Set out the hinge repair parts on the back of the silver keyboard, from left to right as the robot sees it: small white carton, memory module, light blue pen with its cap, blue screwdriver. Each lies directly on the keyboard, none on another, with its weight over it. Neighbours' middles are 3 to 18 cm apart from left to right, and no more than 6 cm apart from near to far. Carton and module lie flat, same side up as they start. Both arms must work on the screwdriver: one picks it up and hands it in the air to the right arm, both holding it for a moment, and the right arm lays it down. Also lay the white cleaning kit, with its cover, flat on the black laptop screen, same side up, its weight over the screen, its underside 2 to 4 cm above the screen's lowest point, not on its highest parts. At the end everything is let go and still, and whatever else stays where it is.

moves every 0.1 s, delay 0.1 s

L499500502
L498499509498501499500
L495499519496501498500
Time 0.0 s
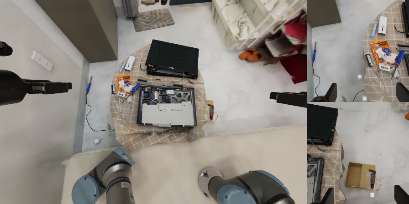C571 R598580282503587550600499496087 L417578293503586550600502491087

L493500533493502497500
L491502549490503497500
L492508566488504497500
L496517583485505497500
L502529599483506498500
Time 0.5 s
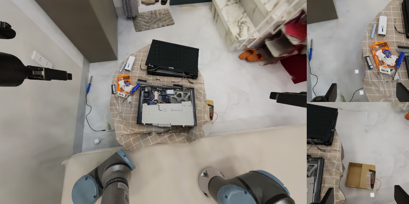C571 R598580282503587550600499496087 L415579306507591542599498489087

L512543612482506499500
L524559622481507500500
L523551596485505501500
L534563598485506502500
L546575599485506503500
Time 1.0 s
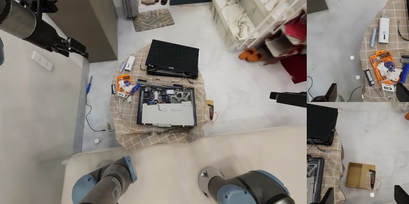C571 R598580282503587550600499496087 L419592337510597524598494483087

L540562577489505503500
L551576581488505504500
L561586579488506505500
L550571561490504505500
L558579560490505506500
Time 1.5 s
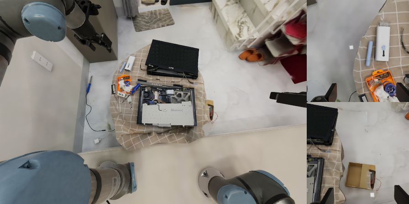C571 R598580282503587550600499496087 L432612360508599512598495479087

L561582554491505506500
L563584549492505506500
L559578542493504506500
L547562531494503505500
L532542520496502503500
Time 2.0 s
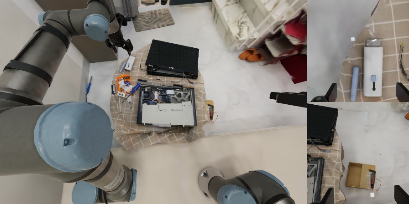C571 R598580282503587550600499496087 L449635376502600503597499474087

L519525511498501502500
L510513506
L505507503
L502503502
L501502501
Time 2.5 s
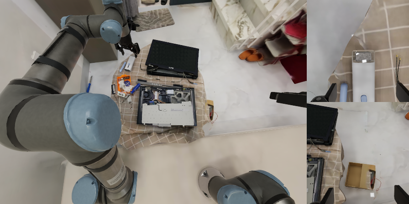C571 R598580282503587550600499496087 L455643379500600500596500473087

hold
hold
L500505500500500500469
L499509500500500500469
L498512499500500500469
L497515498
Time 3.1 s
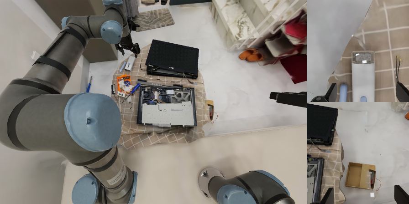C571 R598580282503587550600499496087 L455644379500600500596500473080

L497516498500500500483
L496517498
L497517499
L497517499
L498517500
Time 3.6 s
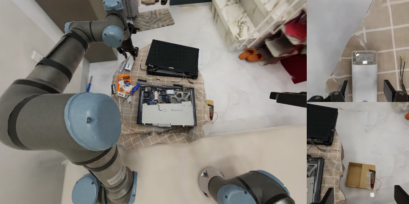C571 R598580282503587550600499496087 L455649379500600501596500473056

L499517500
L499515500
L499513500
L499510500
L499507500
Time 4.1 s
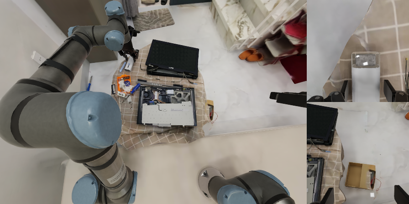C571 R598580282503587550600499496087 L455653379500600501596500473056

L499505500499500500460
L499503500499500500460
L499502500499500500460
hold
L499501500500500500460
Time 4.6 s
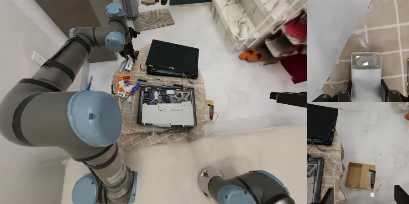C571 R598580282503587550600499496087 L455654379500600500596500473042

L499501500500500500460
L499495500500500500460
L500489500
L500470500
L500452500
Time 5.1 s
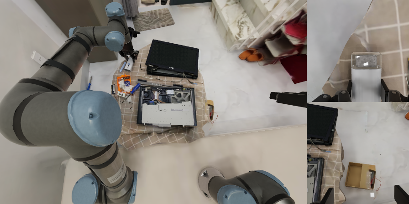C571 R598580282503587550600499496087 L454654379500600499596500473042

L500436500
L500427500
L500441500
L500458500
L500474500
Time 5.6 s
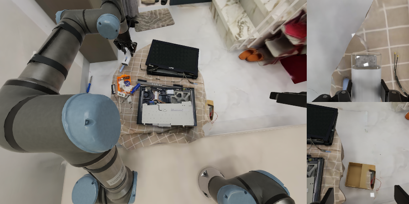C571 R598580282503587550600499496087 L454636379500600499596500473042

L500486500
L500492500
L500495500
L500496500
L500497500
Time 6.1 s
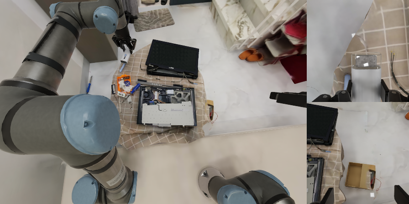C571 R598580282503587550600499496087 L454633379500600499596500473042

L500497500
L500498500
hold
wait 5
L508501502
L530501508499499501490
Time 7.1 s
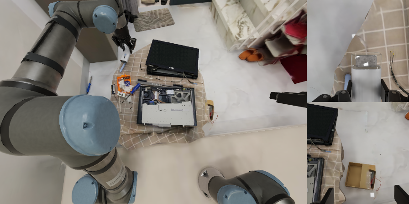C571 R598580282503587550600499496087 L454632379500600500596500473042

L562502514498498502490
L599505517497497503490
L630508514497496504490
L610507509498496504490
L622510501498496505490
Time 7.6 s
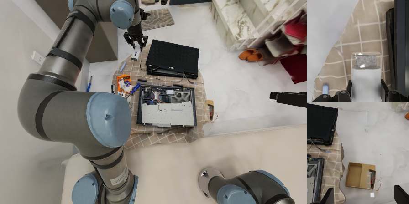C571 R598580282503587550600499496087 L475632383498600498597502475042

L624512492498496505490
L621514486498496505490
L603513484498497504490
L572511486499498503490
L544508490
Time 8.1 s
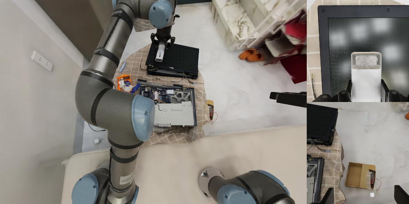C571 R598580282503587550600499496087 L512635381493600497598506479042

L523506494
L511504497
L505503498
L503503499
L502503499
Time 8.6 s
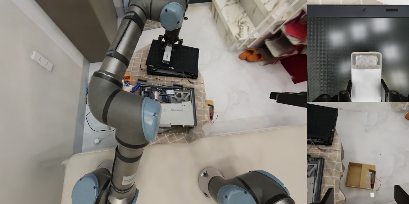C571 R598580282503587550600499496087 L517636380492600497598507480042

L501503499
L501503499
L501503499
L501503499
L501503500
L500502500
L500502500
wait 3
L500505500
L499509500
L499512499
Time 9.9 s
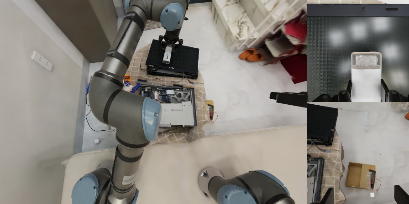C571 R598580282503587550600499496087 L518637380492600496598507480042

L499515499
L499512499
L499508500
L499505500
L499503500
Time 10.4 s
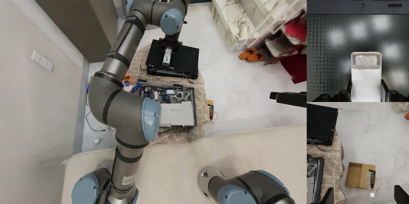C571 R598580282503587550600499496087 L518641379492600496598507480042

L499501500500500500518
L499499500500500500518
L499499500500500500518
L499499500500500500518
L499493500500500500517
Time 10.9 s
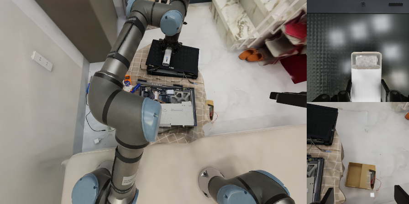C571 R598580282503587550600499496087 L518642379492600496598507480052

L499487500
L499475500
L499464501
L499457501500500500470
L499451501500500500470
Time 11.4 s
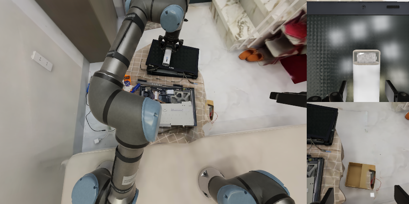C571 R598580282503587550600499496087 L518635379492600496598507480060

L499462500500500500470
L499473500
L499485499500500500484
L499493500
L499497500
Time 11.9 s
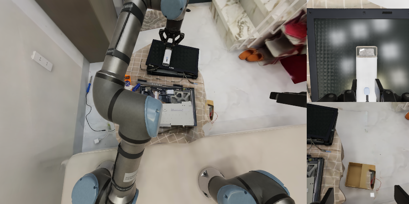C571 R598580282503587550600499496087 L517626379492600496598507480030

hold
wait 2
L496500502
L486501505
L470503510500501499500
L451506513500503498500
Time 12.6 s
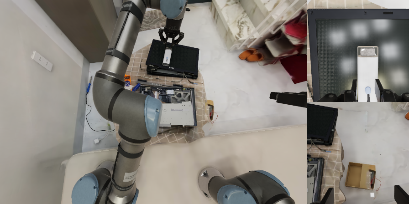C571 R598580282503587550600499496087 L516627380491600495598507480030

L431508515501504497500
L413512513501505496500
L398516508501506496500
L387520500501507496500
L381524490502507496500
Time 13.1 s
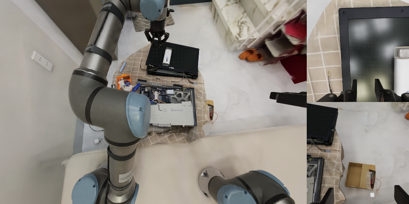C571 R598580282503587550600499496087 L492630384494600496597504475030

L380528478502507496500
L383530468502507496500
L391531459502507497500
L402531454502506497500
L416528453502506498500
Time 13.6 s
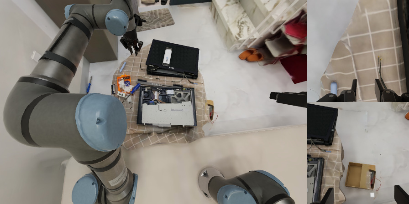C571 R598580282503587550600499496087 L460638378498600498595501469030

L433524457502505498500
L452518466502504499500
L470511476
L483506486
L492502492
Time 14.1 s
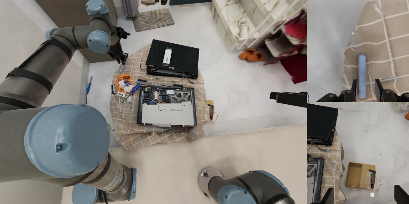C571 R598580282503587550600499496087 L440645366499600500593500464030

L496500496
L499499498
hold
hold
hold
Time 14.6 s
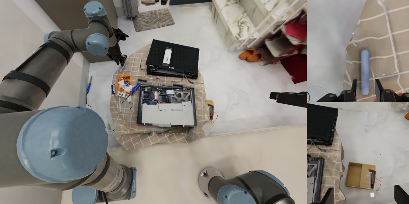C571 R598580282503587550600499496087 L440646365499600500593501463030

L501503501
L501508503
L502513504
L503517505
L502520504
L502521502
L502521501
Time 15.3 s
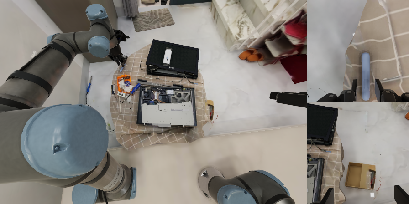C571 R598580282503587550600499496087 L440649367499600500593501464030

L501521500
L501518500
L501515500
L501511500
L501508500
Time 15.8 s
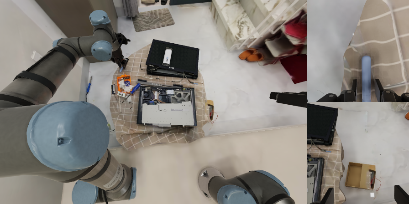C571 R598580282503587550600499496087 L440654367499600500593501464030

L501506500500499500470
L501504500500499500470
L501503500500500500470
hold
L500501500499500499484
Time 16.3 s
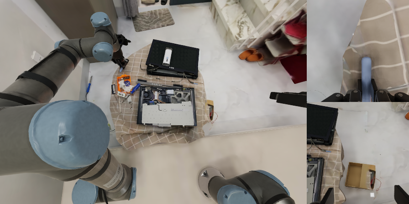C571 R598580282503587550600499496087 L440655367499600501593501464015

L500501499499500499487
L500495499499500499487
L500489499499500500487
L500476500
L500463500
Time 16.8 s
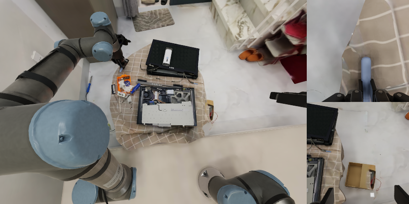C571 R598580282503587550600499496087 L440655367500600500593500464013

L500452501
L500446500
L500457500
L500469500
L500481500
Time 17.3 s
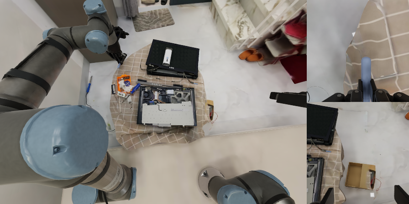C571 R598580282503587550600499496087 L440642367500600499593500464013

L500489500
L500494500
L500498500
hold
L500503500
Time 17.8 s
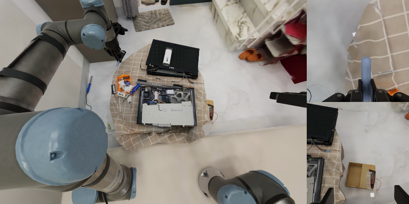C571 R598580282503587550600499496087 L440638367500600500593500464013

L500503500
L500503500
L500503500
L500503500
L500502500
L500502500
L500502500
L500502500
L500502499
L500502499
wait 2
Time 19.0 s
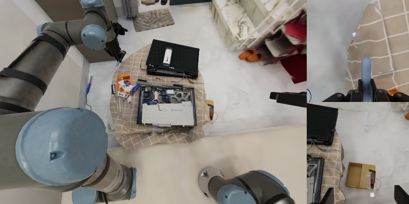C571 R598580282503587550600499496087 L440639367499600500593500464013

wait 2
L505500498
L519499490500498500490
L540498478500496500490
L564496462501493500490
L586495444501491500490
L604496425501489500490
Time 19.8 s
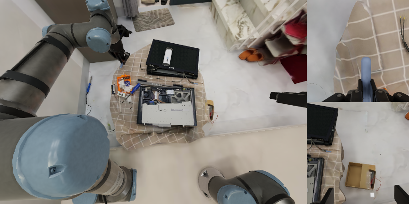C571 R598580282503587550600499496087 L448639362499600499594500467013

L585497437501491500490
L591498423500489500490
L593500409500488500490
L574500424500490500490
L578502409500489500490
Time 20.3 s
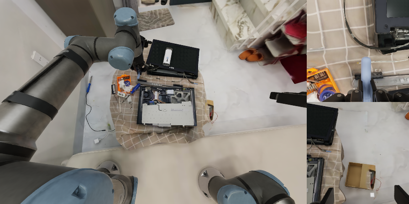C571 R598580282503587550600499496087 L476639340499600500597501477013

L577504397501488500490
L560503416501490500490
L559506404501489499490
L553508399500489499490
L550510394500489499490
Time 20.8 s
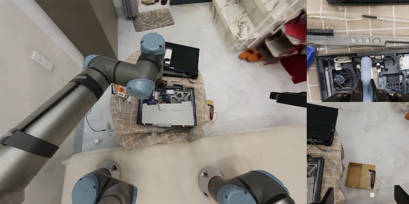C571 R598580282503587550600499496087 L497640313499600500599501488013

L543510396500489500490
L534510409500490500490
L523507431500492500490
L514505454500495500490
L507502474
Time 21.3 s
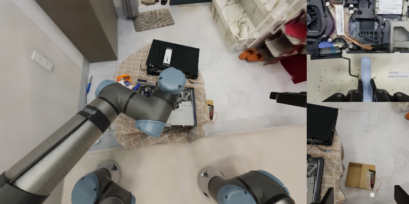C571 R598580282503587550600499496087 L510644283500600500600500500013

L504500486
L502499494
L501499497
hold
hold
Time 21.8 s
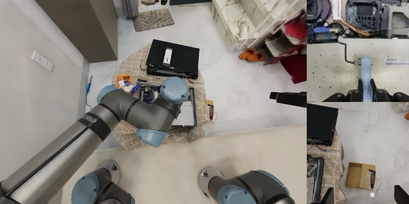C571 R598580282503587550600499496087 L511644280500600500600500501013

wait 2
L501503501
L502507503
L502511503
L501515502
L501514502
L500512501
L500509500
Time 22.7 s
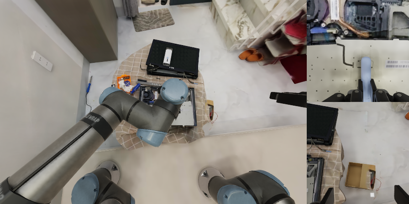C571 R598580282503587550600499496087 L511647281500600500600500501013

L500506500
L500504500500500500523
L500503500500500500523
L500503500500500500523
L500502500500500500523
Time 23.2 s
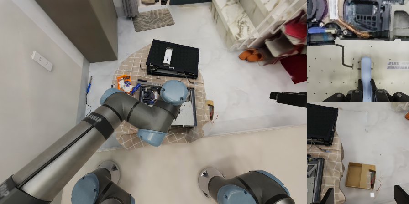C571 R598580282503587550600499496087 L511648281500600500600500501022

L500496500500500500514
L500490500
L500476500
L500463501
L500467501
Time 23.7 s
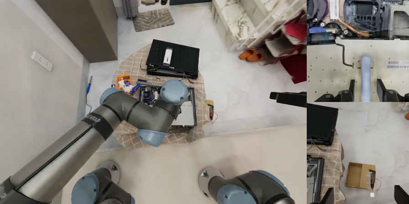C571 R598580282503587550600499496087 L511646280500600500600500501036

L500475501
L500485500
L500492500
L500496500
hold
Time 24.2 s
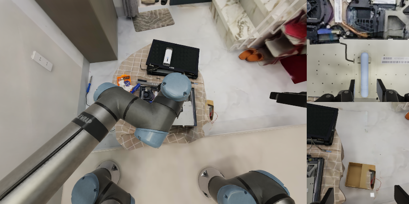C571 R598580282503587550600499496087 L511639281500600500600500501036

hold
hold
hold
hold
hold
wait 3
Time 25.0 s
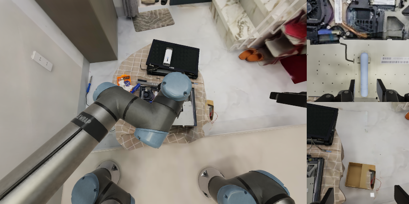C571 R598580282503587550600499496087 L511639281500600500600500501036

hold
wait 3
L495500506
L481502521500499500500
L459504543500497500500
L432506567500495500500
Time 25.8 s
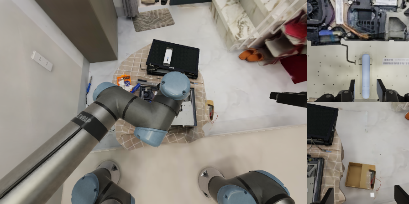C571 R598580282503587550600499496087 L509639283500600500600500501036

L403508585500494500500
L416506571500495500500
L395507576500494500500
L376509574500493500500
L397507558501495500500
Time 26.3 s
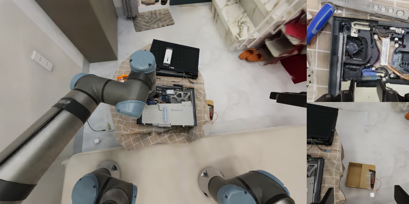C571 R598580282503587550600499496087 L482642305500600499600500507036

L379508556501494500500
L370508548501494500500
L395506536500495500500
L391506530500495500500
L401506522500495500500
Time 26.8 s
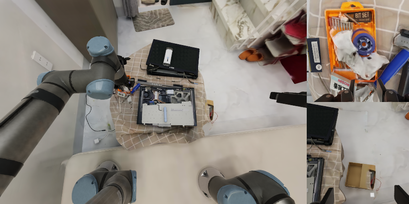C571 R598580282503587550600499496087 L448645320500600500599500513036

L417505515500496500500
L441503510
L463501506
L480500503
L490499502
